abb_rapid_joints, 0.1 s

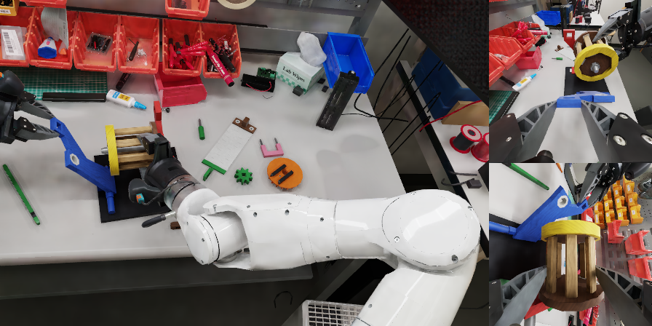R joints 31 -58 -42 -122 45 31 -25, 517 70 150, 75 55 -36, 37 10 92, 70. L joints -4 -35 0 -49 -50 8 -84, 551 263 154, 20 -74 -64, -96 -27 1, 34. Camera -15 -8 858, 60 -15 -79, 0 -98 18
T_ROB_R: MoveAbsJ [30.6,-58.0,-42.0,-122.4,44.8,31.3,-24.5], vmax, fine, tool0;
T_ROB_R: g_MoveTo 69.9;
T_ROB_L: MoveAbsJ [-4.1,-35.3,0.2,-48.6,-50.5,8.4,-84.3], vmax, fine, tool0;
T_ROB_L: g_MoveTo 34.0;

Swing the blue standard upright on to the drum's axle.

T_ROB_R: MoveAbsJ [30.8,-57.4,-42.6,-122.4,44.3,30.8,-24.3], vmax, fine, tool0;
T_ROB_R: g_MoveTo 29.2;
T_ROB_L: g_MoveTo 0.0;
